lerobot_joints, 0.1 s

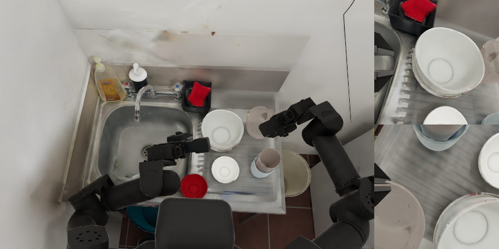R joints -54 -51 58 -76 10 -13 82, 501 -292 219, -1 24 -97, 86 50 11, 3. L joints -30 24 -59 -128 -56 78 -72, 431 20 268, 51 -36 -78, -86 -24 -45, 20. Camera 43 15 1332, 39 2 -92, 6 -100 1
{"right_j1.pos": -54.5, "right_j2.pos": -51.3, "right_j3.pos": 58.5, "right_j4.pos": -75.7, "right_j5.pos": 10.2, "right_j6.pos": -12.8, "right_j7.pos": 81.9, "right_grip.pos": 3, "left_j1.pos": -29.8, "left_j2.pos": 23.7, "left_j3.pos": -58.9, "left_j4.pos": -128.4, "left_j5.pos": -55.8, "left_j6.pos": 78.4, "left_j7.pos": -72.2, "left_grip.pos": 19}

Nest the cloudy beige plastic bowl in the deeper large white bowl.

{"right_j1.pos": -54.3, "right_j2.pos": -51.4, "right_j3.pos": 58.6, "right_j4.pos": -75.5, "right_j5.pos": 10.3, "right_j6.pos": -12.9, "right_j7.pos": 81.9, "right_grip.pos": 0, "left_j1.pos": -18.2, "left_j2.pos": 23.9, "left_j3.pos": -52.3, "left_j4.pos": -133.4, "left_j5.pos": -62.1, "left_j6.pos": 80.6, "left_j7.pos": -65.4, "left_grip.pos": 20}
